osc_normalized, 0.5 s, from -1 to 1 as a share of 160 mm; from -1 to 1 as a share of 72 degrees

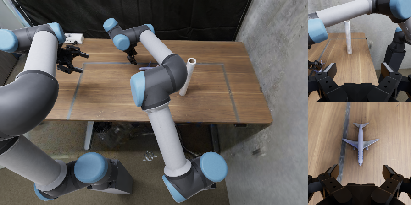R 702 108 115, 4 -41 -91, -100 -7 -1, 85. L 443 322 345, -7 -93 -35, -100 7 1, 85. Camera -117 12 941, 50 -2 -86, -1 -100 2

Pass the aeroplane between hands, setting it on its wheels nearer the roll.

done
